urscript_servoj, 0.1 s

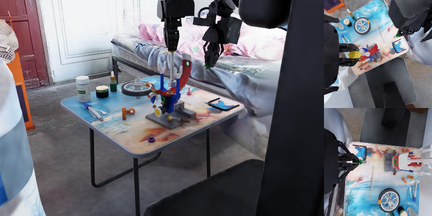R joints -65 -64 96 -121 -21 44 45, 355 -219 163, -1 24 -97, 100 5 0, 7. L joints -113 12 -122 -117 66 51 -29, 340 6 270, 0 -2 -100, -89 46 -1, 24. Camera -349 657 461, 69 -61 -40, -66 -75 0
servoj([-1.1427, -1.1246, 1.6787, -2.1080, -0.3622, 0.7763, 0.7864]) # right
rq_move(239) # right
servoj([-1.9782, 0.2008, -2.1238, -2.0433, 1.1594, 0.8883, -0.5115]) # left
rq_move(197) # left

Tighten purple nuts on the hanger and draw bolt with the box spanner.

rq_move(255) # right
servoj([-1.9973, 0.1926, -2.1462, -2.0370, 1.1713, 0.8714, -0.5074]) # left
rq_move(255) # left
